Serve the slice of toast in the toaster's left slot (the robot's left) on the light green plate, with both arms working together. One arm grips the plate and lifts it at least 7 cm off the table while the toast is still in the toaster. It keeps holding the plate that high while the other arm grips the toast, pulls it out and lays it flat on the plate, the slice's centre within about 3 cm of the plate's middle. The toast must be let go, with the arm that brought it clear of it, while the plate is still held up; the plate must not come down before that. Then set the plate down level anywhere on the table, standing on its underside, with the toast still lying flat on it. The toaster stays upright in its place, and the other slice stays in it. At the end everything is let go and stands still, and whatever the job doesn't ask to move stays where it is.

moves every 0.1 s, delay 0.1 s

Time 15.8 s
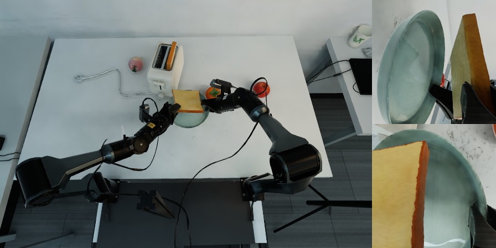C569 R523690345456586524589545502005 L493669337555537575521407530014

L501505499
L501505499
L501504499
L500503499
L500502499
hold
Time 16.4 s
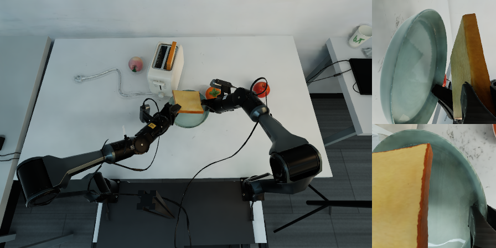C569 R523690345456586524589545502005 L494670337555538575522407531014

hold
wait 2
L503507500
L506515500
L506517499
L506514499
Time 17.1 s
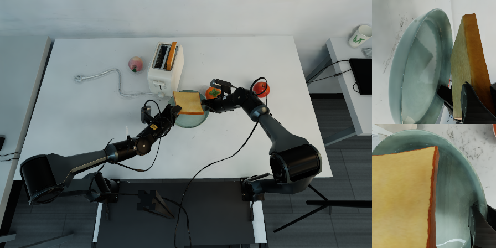C569 R523690345456586524589545502005 L494674337554539575523408531014

L504508500
L503505500
L502502500501501499524
L501500500501501499524
L501499500501500499517
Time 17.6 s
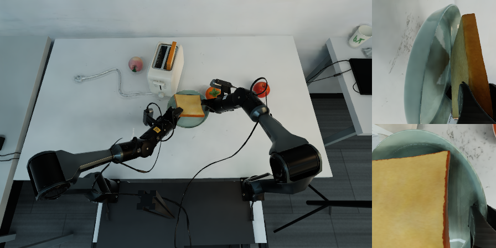C569 R523690345456586524589545502005 L495678337554539575523408531027

hold
hold
hold
hold
L500503500494504502500
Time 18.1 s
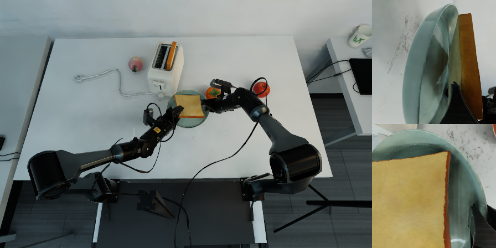C569 R523690345456586524589545502005 L495677337554538575523407530036

L499505500488507505500
L500505498483509505500
L502499497483511502500
L499497493484511501500
L495496489485511502500
